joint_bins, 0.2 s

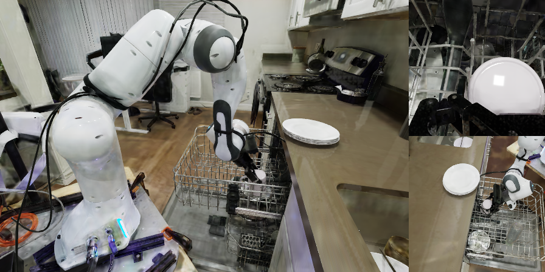R joints -9 47 11 -114 -117 143 -31, 621 -44 -18, 51 -47 -72, -66 -75 1, 88. Camera -31 -491 580, 53 72 -45, 81 -59 0

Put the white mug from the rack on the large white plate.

128 128 128 128 128 128 128 139
